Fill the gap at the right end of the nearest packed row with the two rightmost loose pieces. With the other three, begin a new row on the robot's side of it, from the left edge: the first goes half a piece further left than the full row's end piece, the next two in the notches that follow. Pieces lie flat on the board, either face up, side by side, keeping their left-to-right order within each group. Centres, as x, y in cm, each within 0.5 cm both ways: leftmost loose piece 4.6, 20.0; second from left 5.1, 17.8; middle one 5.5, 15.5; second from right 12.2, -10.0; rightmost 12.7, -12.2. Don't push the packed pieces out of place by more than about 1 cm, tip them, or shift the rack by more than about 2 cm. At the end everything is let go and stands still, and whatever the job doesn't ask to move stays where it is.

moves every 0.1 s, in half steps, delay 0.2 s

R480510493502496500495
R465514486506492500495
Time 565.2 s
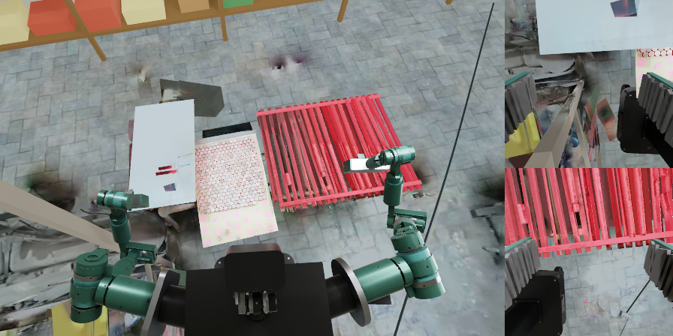C566 R604799377498596528600502502082e626778316 L373802343497597522600501508080e378788292

R437528475506488502493
R414542466506486502493
R404548461508486502493
R400550459508484502493
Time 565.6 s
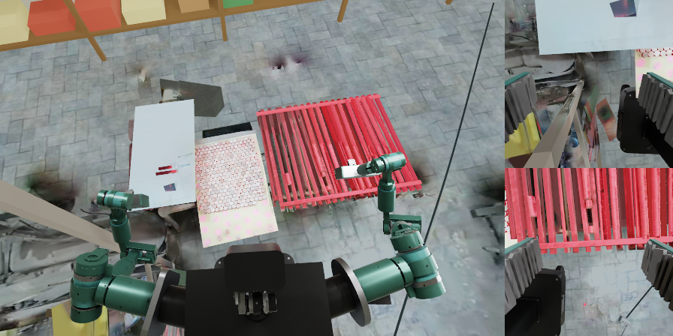C566 R592804373494595530599502510077e624782311 L373802343497597522600501508080e378788292

R400552457508482500493
R404550459510480500493e517498485
R402550461510478500493e480518467
R400552461510478502493
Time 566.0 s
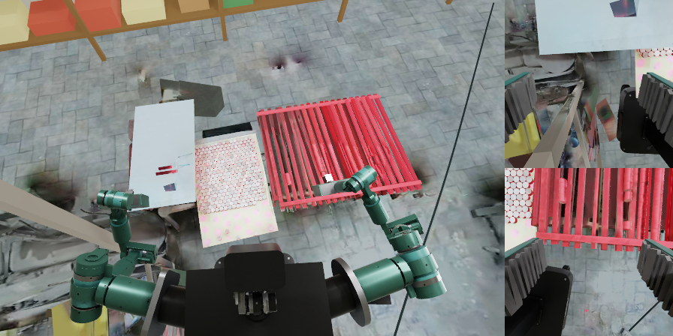C566 R570816363489593534597503524070e625784304 L373802343497597522600501508080e378788292

R400554461510480502493
R402554459510480502493
R402554461510480502493
R402556461510480502493
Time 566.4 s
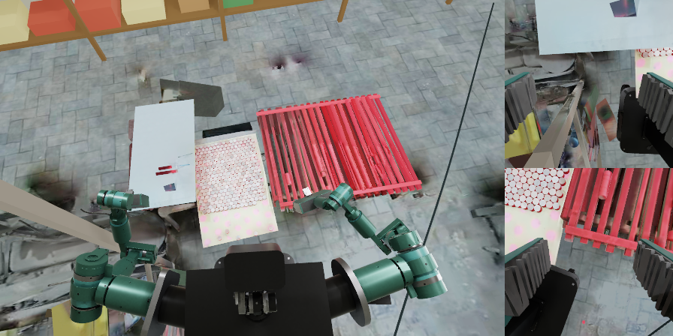C566 R548828354481590538592502540064e617789295 L373802343497597522600501508080e378788292

R402558463510480502493e465510472
R404558463510480502493e463508476
R406562465510482502493
R404562465508482504493
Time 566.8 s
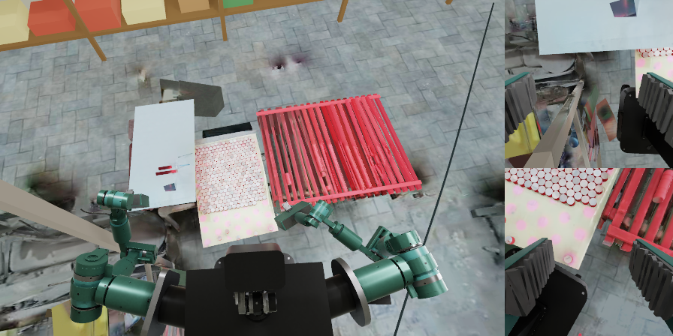C566 R526842344473587540584501555057e609792287 L373802343497597522600501508080e378788292

R412568466508484502493
R413574470508486502493
R427578472506488502493
R439580479506490502493
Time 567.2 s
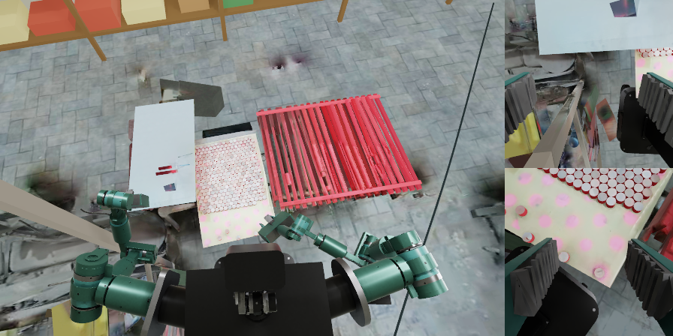C566 R506857336466585541575498566050e598793282 L373802343497597522600501508080e378788292

R460570490504494502493
R480562497502500500493
R492544506502502500493
R498528506500500500493
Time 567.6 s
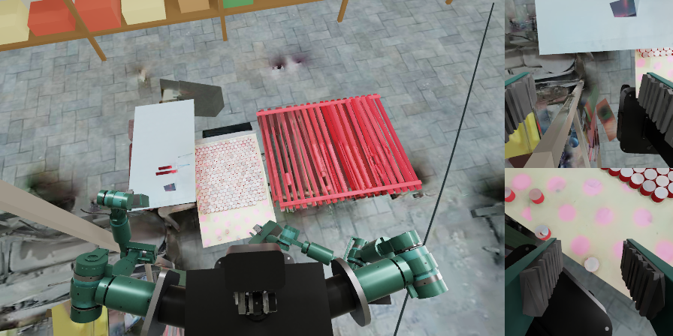C566 R495874330462583541571497571044e588792279 L373802343497597522600501508080e378788292

R500510508500500500494
R502500508500502500495
R504498508
R502498506
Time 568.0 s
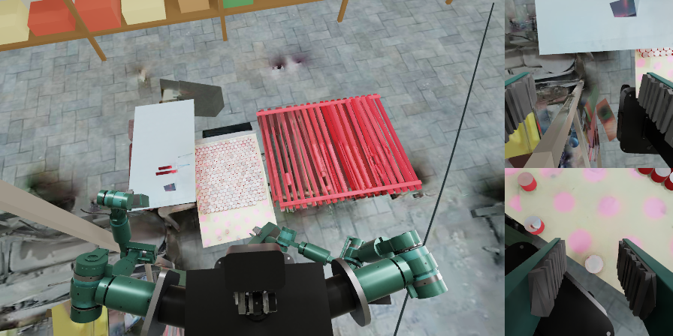C566 R494880330463583541570497571038e585791279 L373802343497597522600501508080e378788292

R502498506
R502498508
R502498504
hold
hold
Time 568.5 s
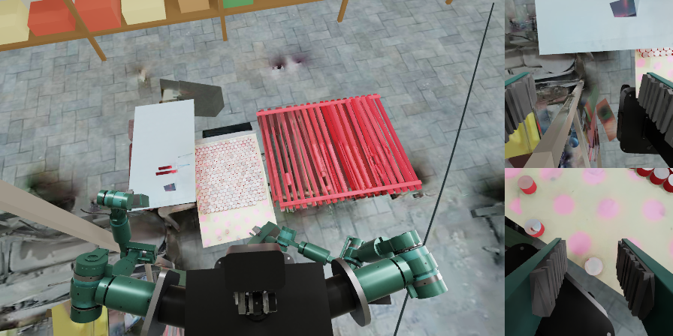C566 R494880331462583541571497571038e585791280 L373802343497597522600501508080e378788292

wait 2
R500512502
R502524504
R502534504
R500540504
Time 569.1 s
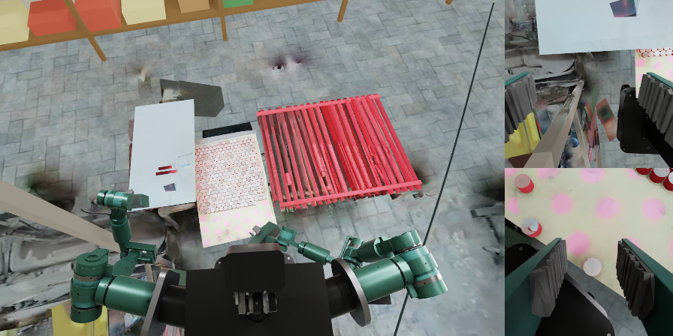C566 R494881331463583541571497570038e584791280 L373802343497597522600501508080e378788292

R500536504
R498530502
R500522500500500500495
R498510502500500502507
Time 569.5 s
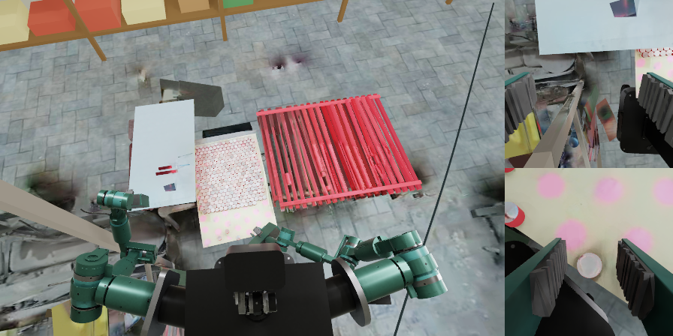C566 R495890332463583541571497570038e581790281 L373802343497597522600501508080e378788292

R498504502500500502507
hold
hold
hold
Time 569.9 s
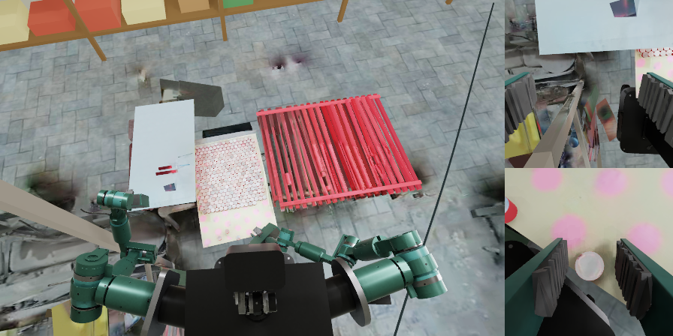C566 R495892332462583541571498570036e579790282 L373802343497597522600501508080e378788292

hold
hold
R500500500500500500509
hold
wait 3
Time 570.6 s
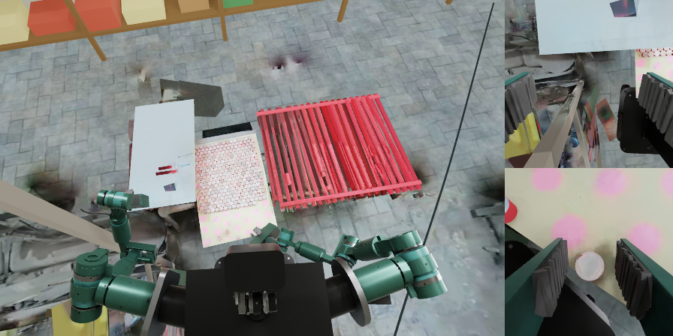C566 R495892332462583541571498570036e579790282 L373802343497597522600501508080e378788292

R500484500
R500470500
R502458498
R502448498
R502458500
R502472498
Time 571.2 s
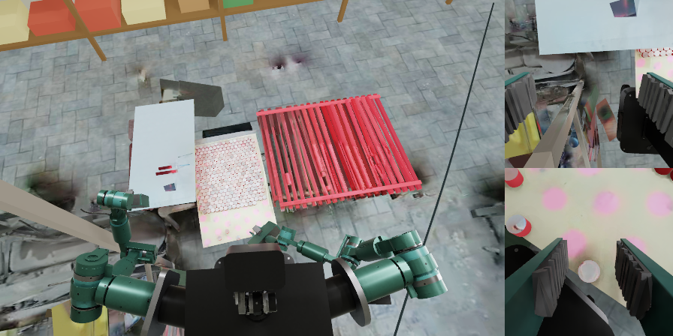C566 R494884333462582542571498570036e583791281 L373802343497597522600501508080e378788292

R502494500
R502514500
R500522500
R500524500
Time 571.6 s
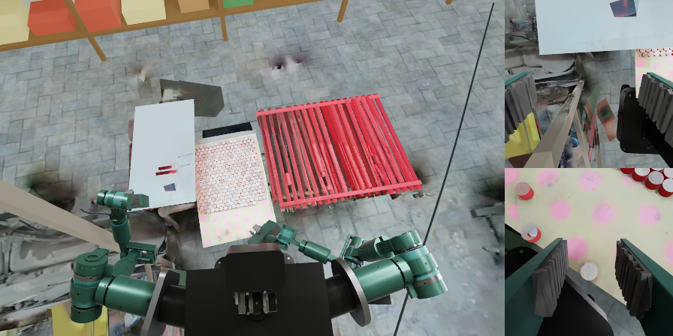C566 R494880332462583541571498570036e585791281 L373802343497597522600501508080e378788292

R500512500
hold
hold
hold
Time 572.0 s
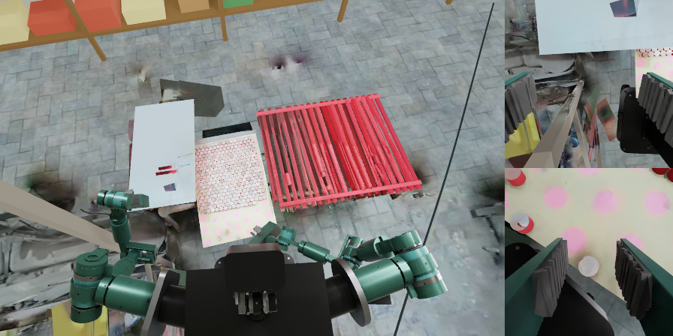C566 R495884332462583541571498570036e584791281 L373802343497597522600501508080e378788292

R498508500
R496516500
R496522502
R496526502
R498522500
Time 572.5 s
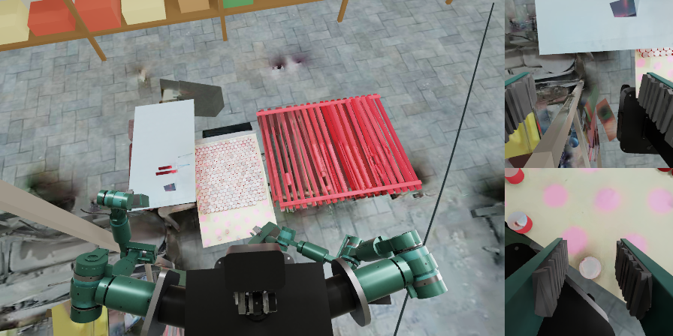C566 R494886332462583541571498570036e582791281 L373802343497597522600501508080e378788292

R498518500
R500514502502500500507
R500508502
hold
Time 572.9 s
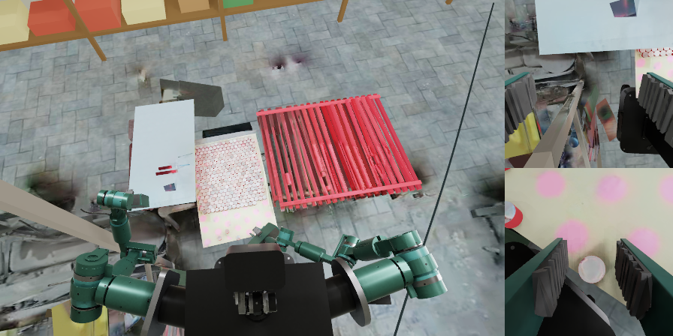C566 R494891332462583541571497570036e579790282 L373802343497597522600501508080e378788292

hold
Re501498512
Re501498512
hold
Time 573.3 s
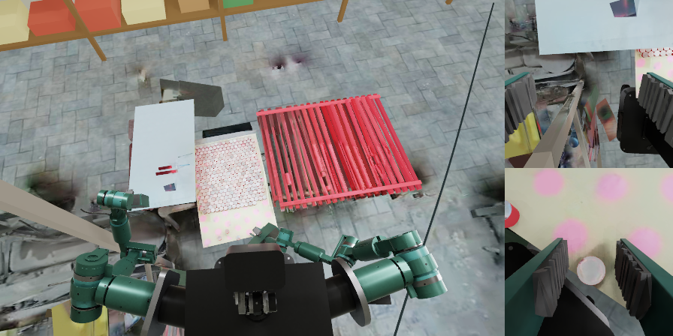C566 R494891332462582542571497570036e578790282 L373802343497597522600501508080e378788292

hold
hold
R500500500500500500509
hold
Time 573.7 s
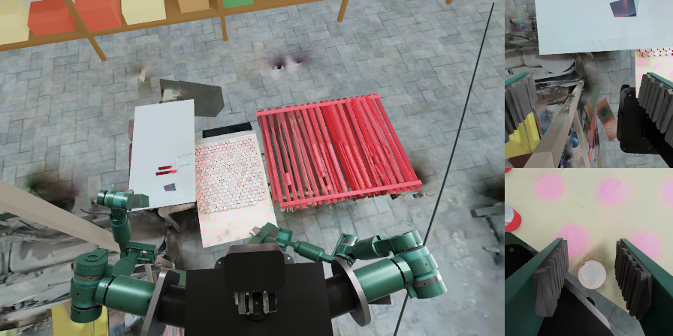C566 R493891333462582542571497570036e578789283 L373802343497597522600501508080e378788292

hold
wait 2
R500486500
R500470500
R500456498
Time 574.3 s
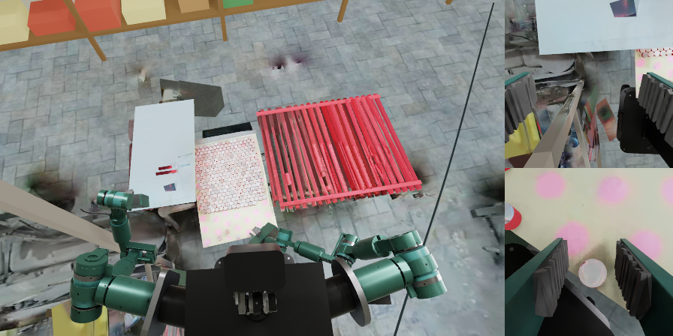C566 R494891333462582542571497570036e579790283 L373802343497597522600501508080e378788292

R500446500
R502458498
R500470500
R500494500
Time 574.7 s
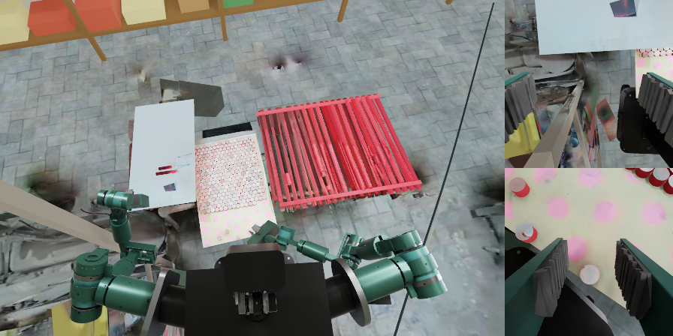C566 R493881333462582542571497570036e584791282 L373802343497597522600501508080e378788292

R500514498
R500522498
R500522500
R500514500
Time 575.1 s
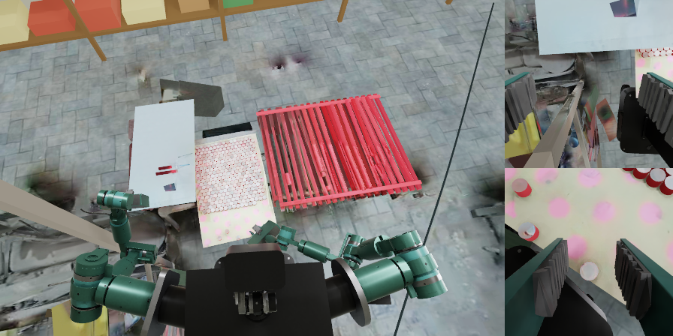C566 R494881332462583542571497570036e585791282 L373802343497597522600501508080e378788292

hold
hold
hold
hold
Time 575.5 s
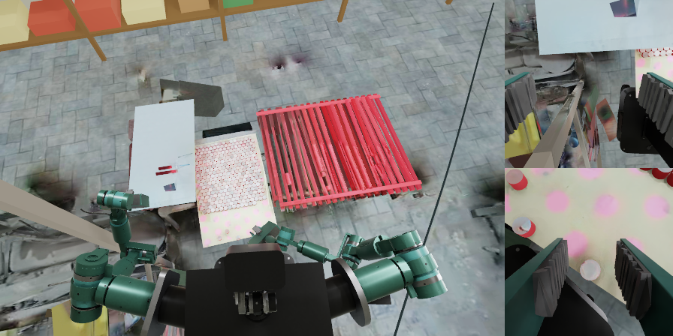C566 R494883332462583542571497570036e583791282 L373802343497597522600501508080e378788292

R500508500
R500516500
R500522500
R500528500
R500524500
R498520500
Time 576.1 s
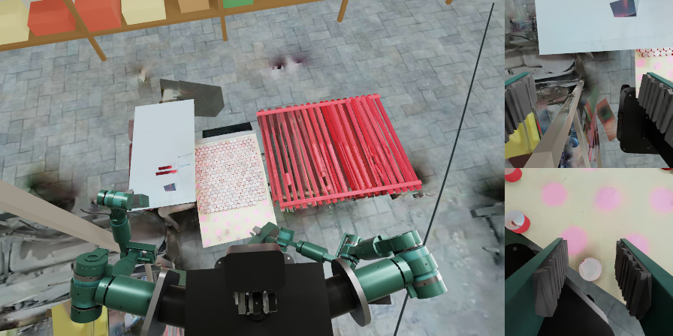C566 R494887332462583542571497570036e582790282 L373802343497597522600501508080e378788292

R498514500500500500507
R500510500
hold
hold
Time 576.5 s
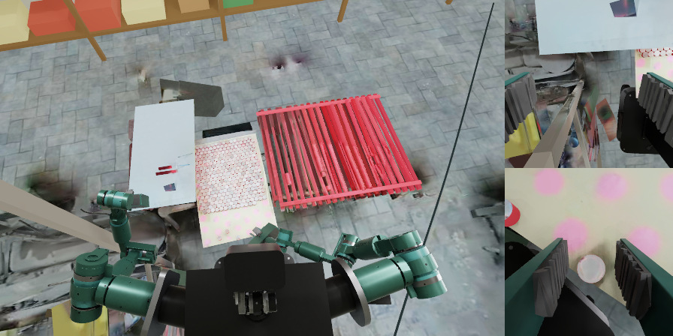C566 R494891332462583542571497570035e579789283 L373802343497597522600501508080e378788292

hold
hold
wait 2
R500500500500500500514
hold
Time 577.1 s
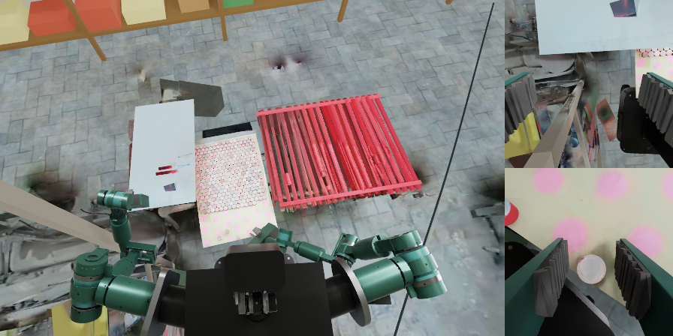C566 R494892332462583542571497570035e578789283 L373802343497597522600501508080e378788292

R500500500500500500494
R500500500500500500493
R500500500500500500493
R500500500500500500495
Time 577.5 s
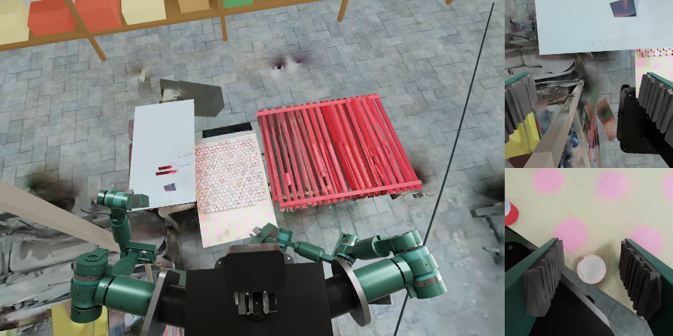C566 R494892332462583542571497570041e578789283 L373802343497597522600501508080e378788292

hold
hold
hold
hold
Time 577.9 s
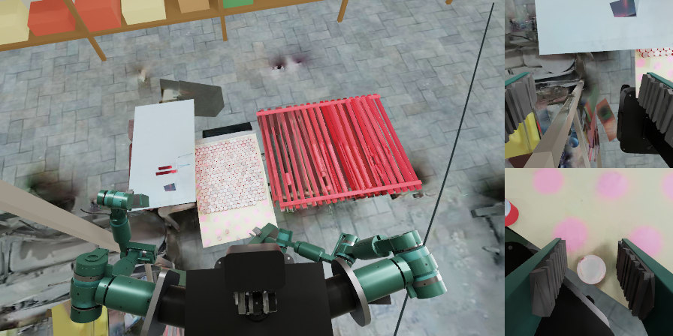C566 R494892332462583542571497570038e579789283 L373802343497597522600501508080e378788292

R500484500
R500470500
R502458498
R502448498
R500456500
R502470498
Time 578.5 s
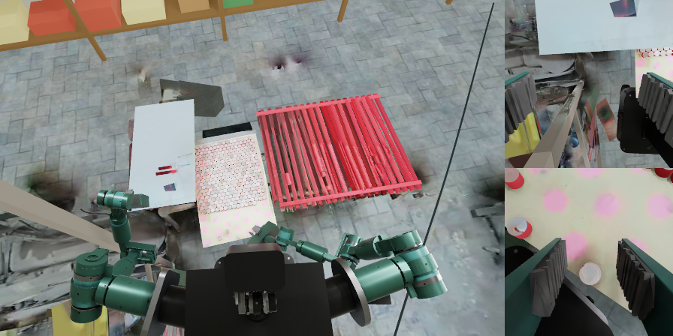C566 R494884333462582542571497570038e582790282 L373802343497597522600501508080e378788292

R500492500
R500514500
R500522500
R500524500
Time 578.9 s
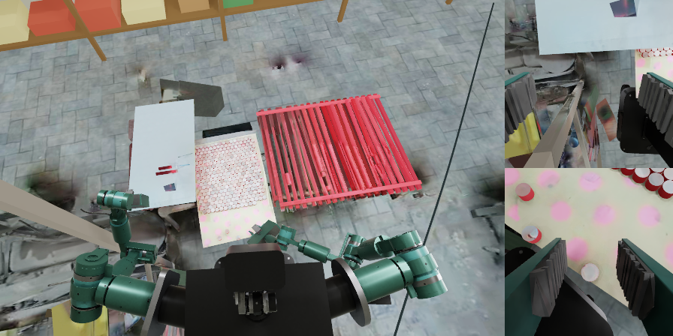C566 R494880332462582542571497570038e585791282 L373802343497597522600501508080e378788292

R500512500
hold
hold
hold
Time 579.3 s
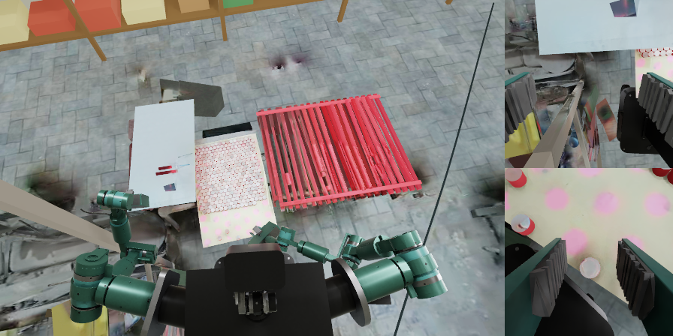C566 R494884332462583542571497570038e584791282 L373802343497597522600501508080e378788292

hold
R498508500
R498516502
R500522502
R500526502
R498524500
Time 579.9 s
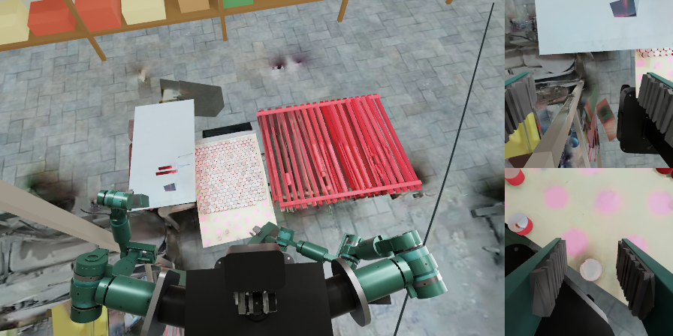C566 R494886332462583542571497570038e582790282 L373802343497597522600501508080e378788292

R498520500
R498512500500500500495
R500508500500500500507
R500504500500500500507
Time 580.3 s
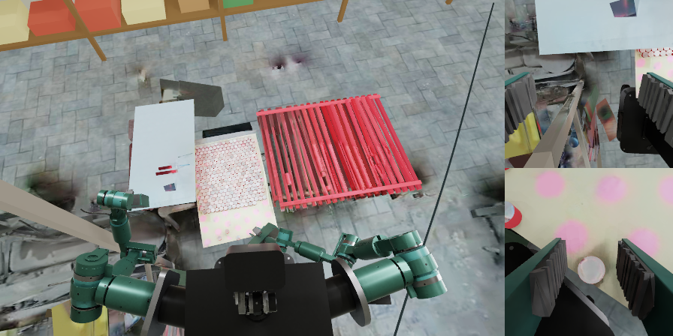C566 R494891332462583542571497570037e579790283 L373802343497597522600501508080e378788292

hold
hold
Re502498510
Re502498510
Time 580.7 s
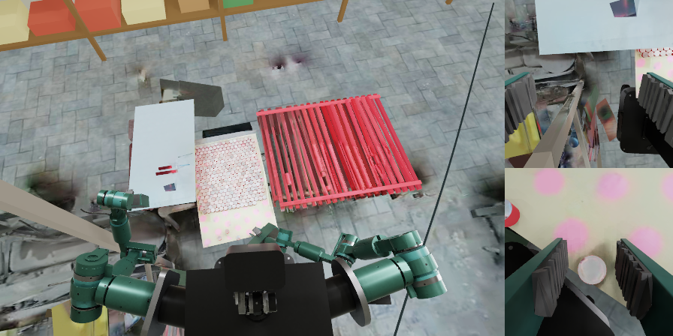C566 R494891332462583542571497570036e578789283 L373802343497597522600501508080e378788292

hold
hold
R500500500500500500509
hold
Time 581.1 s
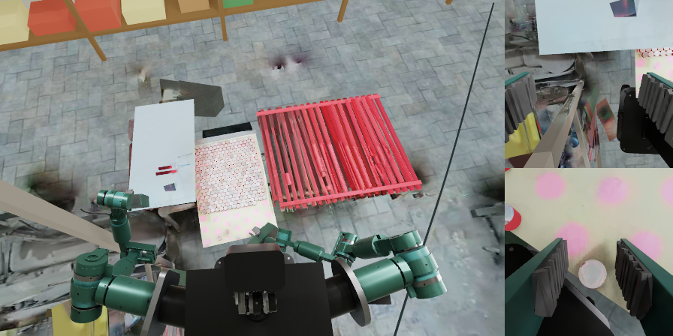C566 R493891333462582542571497570036e578789284 L373802343497597522600501508080e378788292

hold
hold
hold
R500484500
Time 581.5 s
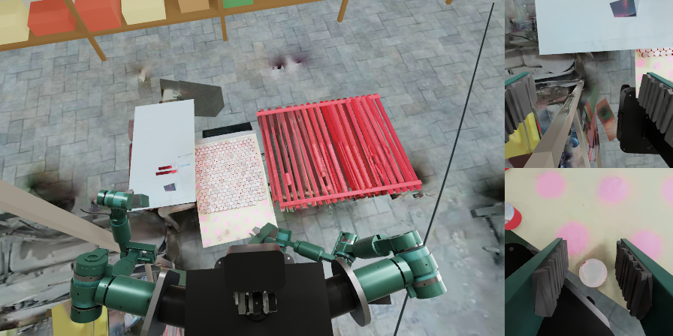C566 R493891333462582542571497570036e578789284 L373802343497597522600501508080e378788292

R500470500
R500458500
R502448500
R502456500
